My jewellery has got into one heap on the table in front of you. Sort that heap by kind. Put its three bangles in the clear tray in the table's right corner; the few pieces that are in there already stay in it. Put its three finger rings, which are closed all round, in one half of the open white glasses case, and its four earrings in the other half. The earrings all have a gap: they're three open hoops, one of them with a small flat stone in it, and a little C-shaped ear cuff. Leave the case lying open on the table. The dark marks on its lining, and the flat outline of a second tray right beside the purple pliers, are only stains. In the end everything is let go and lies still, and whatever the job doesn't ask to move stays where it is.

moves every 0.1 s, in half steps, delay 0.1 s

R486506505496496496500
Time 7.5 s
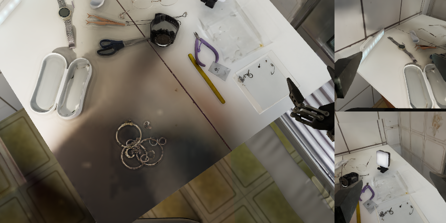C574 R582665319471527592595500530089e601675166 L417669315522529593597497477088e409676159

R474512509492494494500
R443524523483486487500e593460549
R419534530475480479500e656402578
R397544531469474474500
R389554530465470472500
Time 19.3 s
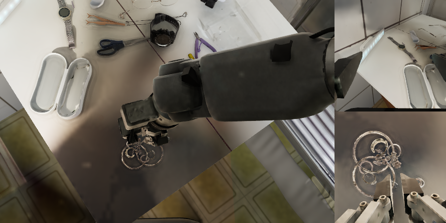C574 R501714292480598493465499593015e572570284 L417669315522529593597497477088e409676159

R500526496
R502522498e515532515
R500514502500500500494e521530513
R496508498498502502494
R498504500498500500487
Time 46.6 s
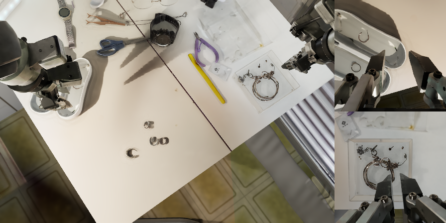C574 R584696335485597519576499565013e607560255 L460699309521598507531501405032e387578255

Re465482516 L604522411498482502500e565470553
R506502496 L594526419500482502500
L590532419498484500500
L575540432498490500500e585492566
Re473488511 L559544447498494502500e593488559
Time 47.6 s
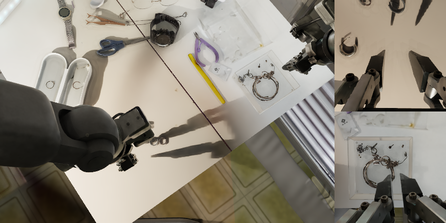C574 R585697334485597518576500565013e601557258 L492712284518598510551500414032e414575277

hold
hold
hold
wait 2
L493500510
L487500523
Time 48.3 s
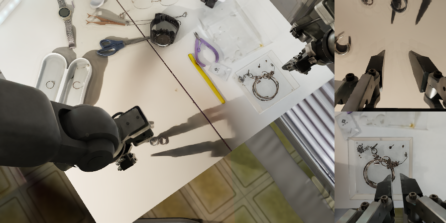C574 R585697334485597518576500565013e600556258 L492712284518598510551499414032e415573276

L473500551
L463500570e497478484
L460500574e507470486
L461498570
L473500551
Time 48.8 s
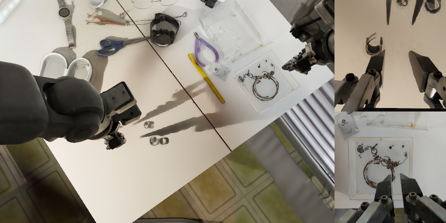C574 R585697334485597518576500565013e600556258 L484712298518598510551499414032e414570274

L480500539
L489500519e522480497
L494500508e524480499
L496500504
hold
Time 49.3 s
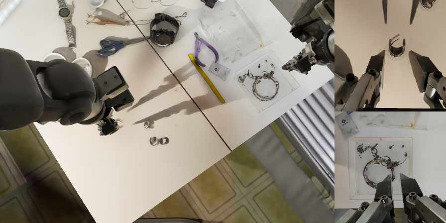C574 R585697334485597518576500565013e600556258 L482712302518598510551500414032e416569274

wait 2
L502518500
L504534500
L500534496
L498522498
L498512502e514498505
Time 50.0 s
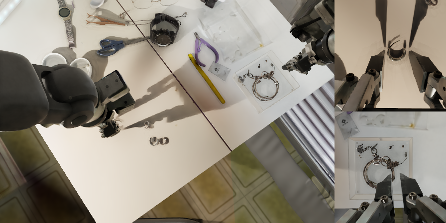C574 R585697334485597518576500565013e600556258 L482717302518598510551499414032e417571276

L498506502e516494503
L498502500500502500468
L498502500500502500468
L498502500500500500477
L498500500500500500477
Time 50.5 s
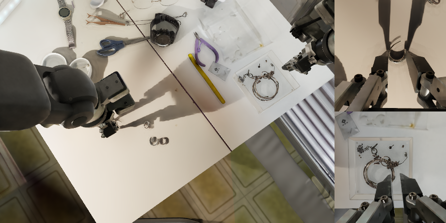C574 R585697334485597518576500565013e600556258 L482718302518598510551500414023e418570276

L500500500500500500477
L500492500
L500484500
L500460500
L502442500
L504458502
L504484500
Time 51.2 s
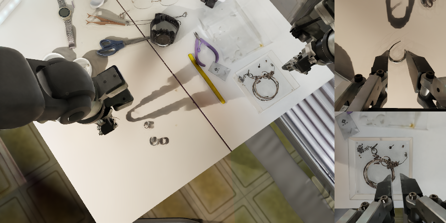C574 R585697334485597518576500565013e600556258 L482710303518598511551500414023e417566272

L502498496
hold
hold
L490488506500504500490
L481476513500506500490
L452466536502512500490
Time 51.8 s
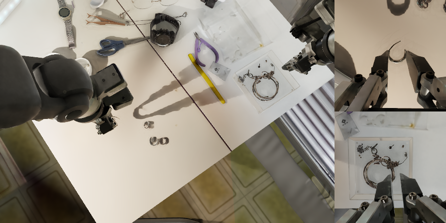C574 R585697334485597518576500565013e600556258 L480708303518598509548499412023e415564270

L433462551502520500490e488466463
L409474569502534502490e489478473
L396486577504550502490
L407508569502542500490
L425524554502532502490
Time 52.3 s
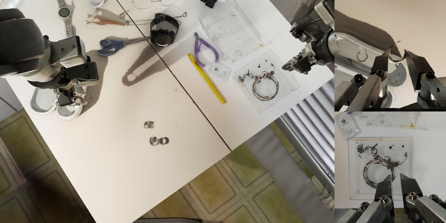C574 R585697334485597518576500565013e600556258 L460703317521598503515500401023e411562266

L457550530500518502490
L479566515e486552533
L492558502498502500490e485548527
L500540502
L502520506502502500514
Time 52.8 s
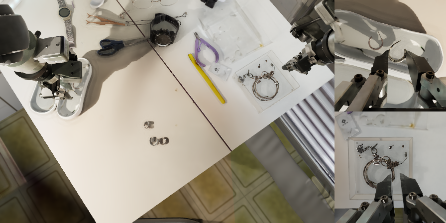C574 R585697334485597518576500565013e600556258 L455715320521598501507499400023e408570271

L500512502502502500509
L500504502500502500507
hold
hold
hold
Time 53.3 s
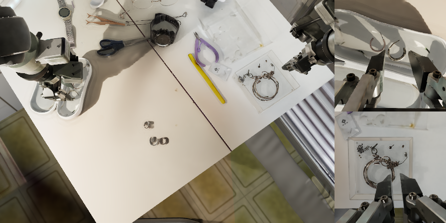C574 R585697334485597518576500565013e600556258 L454716321521598501506500400031e408571271

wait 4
L500482500
L500464500
L510438497502500500494
L520426491502498500494
L557448475e495476476
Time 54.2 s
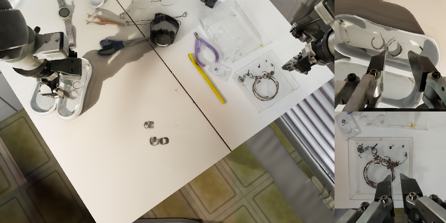C574 R585697334485597518576500565013e600556258 L456706320520598501506500400027e410567269

L586476460500502498500e504494496
L613494438498506498500
L621500436
L625502432
L621504432500504498500e548508532
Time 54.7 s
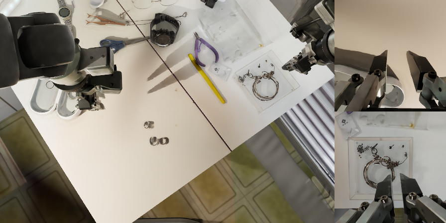C574 R585697334485597518576500565013e600556258 L482703308520598501505500400026e417565271

L617510434e556514537
L615516434498506500500
L591530447
L572540458
L545538472
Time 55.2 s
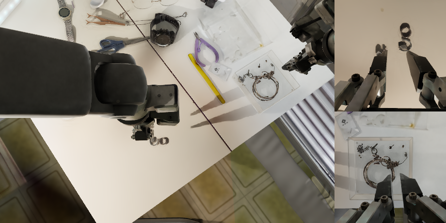C574 R585697334485597518576500565013e600556258 L507709295521598501503500400026e430568279

L531528482
L514514495
L504504498
hold
hold
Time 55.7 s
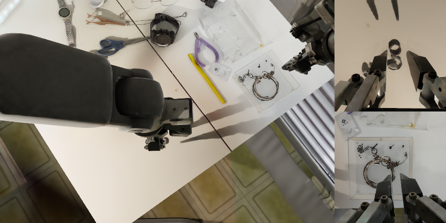C574 R585697334485597518576500565013e600556258 L511712292521598500502500400026e435573283

L500516502
L500534502
L498534498
L498524500
L500512502e492518506
L498506502e490514505
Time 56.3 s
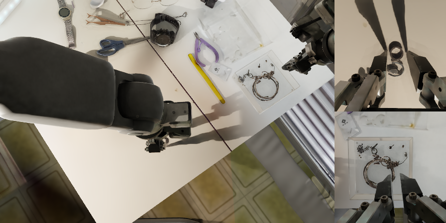C574 R585697334485597518576500565013e600556258 L512718292521598500502500400026e436576285

L498504500500500500474
L498504500500500500474
L498502498500500500484
L498502498500500500484
L498502498500500500484
L498494498
L498486498
L498462500
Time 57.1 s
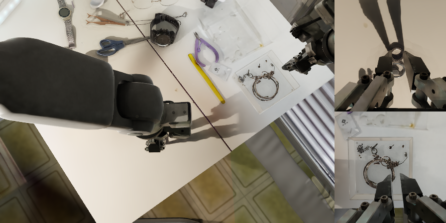C574 R585697334485597518576500565013e600556258 L511718292521598501502500400016e435577285

L502440502
L504454504
L504480502
L502496498
hold
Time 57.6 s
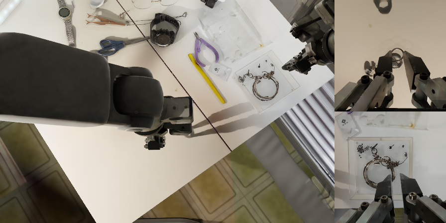C574 R585697334485597518576500565013e600556258 L511710292521598501502500400016e431571281

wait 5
L486488505
L473478511
L439468527
L416462534500498500490
L392474546e435464449
L380488550502496500490e439472451
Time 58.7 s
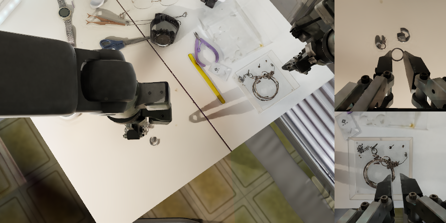C574 R585697334485597518576500565013e600556258 L496703298522598500502499400016e421566274

L370498551502494502490
L370500553500494502490
L372500553
L373500557502494500490
L375500556502494500490e432524465
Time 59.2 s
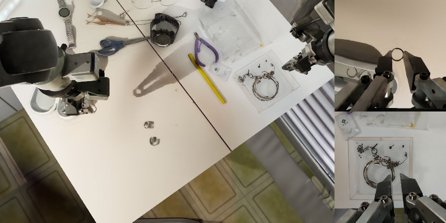C574 R585697334485597518576500565013e600556258 L464702310522598500504499400016e406565264

L373500555e434530467
L392510548502494500490
L406522541500494502490
L441546523
L467564514e481548521
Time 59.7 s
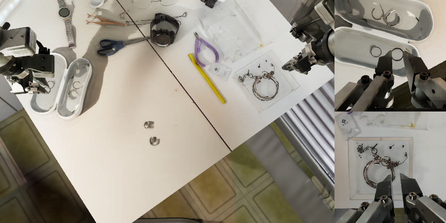C574 R585697334485597518576500565013e600556258 L440706321521598502507500400016e395571260

L488560501e483546519
L498544500
L500524504502500500514
L498512502502500500513
L498504502500500500511
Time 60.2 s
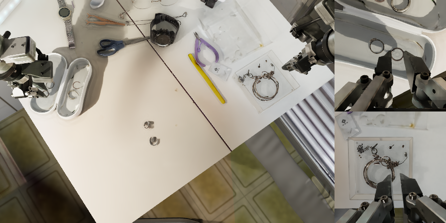C574 R585697334485597518576500565013e600556258 L439715320521598501507500400021e393577263

L498504500
hold
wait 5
L500482500
L500466500500498500500
L508442500502494500500
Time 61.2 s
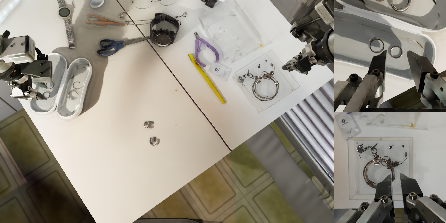C574 R585697334485597518576500565013e600556258 L439713321521598501508500400028e393576262

L518432493502490498500
L553450477502478498500e484484469
L582474466502468498500e489496485
L611492446500466496500
L619498442500464498500
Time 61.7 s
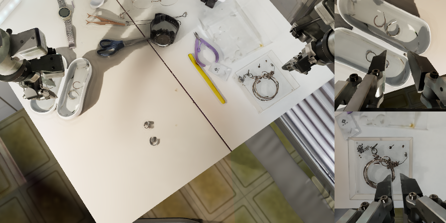C574 R585697334485597518576500565013e600556258 L453703316520597509533502405028e393572259

L625502436498466498500
L623504436498466496500e544498546
L623504438500464498500e571486554
L619504438500464500500
L615510440500466498500
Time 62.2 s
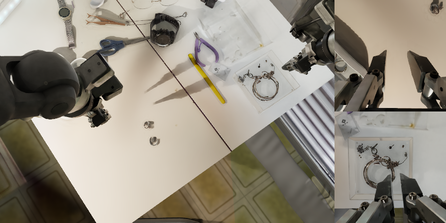C574 R585697334485597518576500565013e600556258 L484703303518597516565500424028e404573269

L609518446500466498500
L586532454500474500500e587530562
L568540462500484500500
L545536474498488500500
L529526484498492500500e508560532
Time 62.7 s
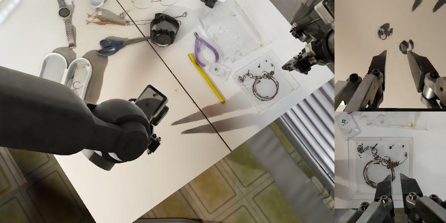C574 R585697334485597518576500565013e600556258 L503710293515597520580500440028e422577282

L512514495e487548517
L506506494
hold
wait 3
L500518502
L500536502
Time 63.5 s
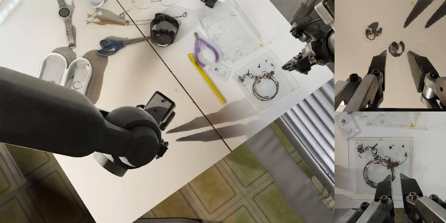C574 R585697334485597518576500565013e600556258 L506713293515597521581500442028e423586286

L498536496e487556515
L498524496e478556509
L504512496
L502506496
L500504496500500500472
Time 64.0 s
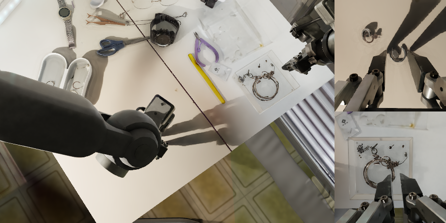C574 R585697334485597518576500565013e600556258 L506718293514597520581500442028e421593288

L500504496500500500472e492514500
L498504496500500500480e492514500
L498504494498500500480
L498502496498500500480
L498494496
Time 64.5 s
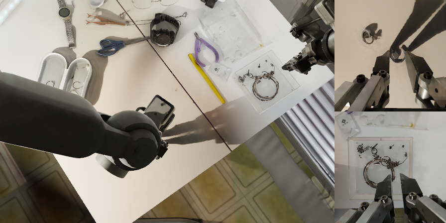C574 R585697334485597518576500565013e600556258 L506718293515597521582500442021e420594287

L498486496
L500462500
L502440504e469492486
L504456508e473504489
L506484502
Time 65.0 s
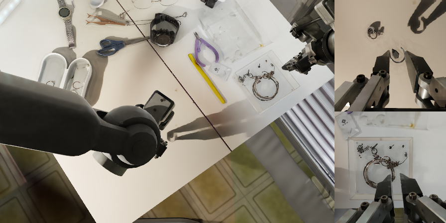C574 R585697334485597518576500565013e600556258 L506710292514597520582500442021e417592286

hold
hold
hold
hold
hold
hold
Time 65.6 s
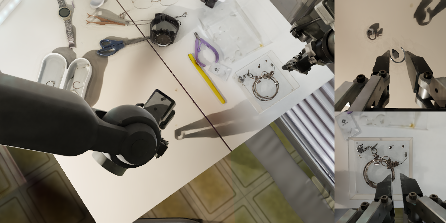C574 R585697334485597518576500565013e600556258 L506710292515597520582500442021e414592284

hold
L491488510500506500490
L479478519500512500490
L454464546502518500490
L433460563502526500490
L412472585502536500490
L402486589500546500490e461428440
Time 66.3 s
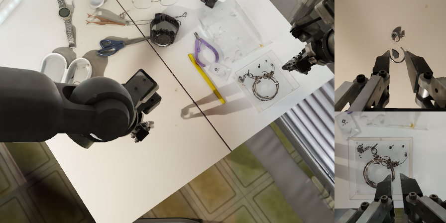C574 R585697334485597518576500565013e600556258 L494703303520597516564499423021e403587276

L391494594500544502490e489418450
L381494600502548504490e490444462
L373498605502548504490
L373498605500546504490
L392506592500540502490e516490507
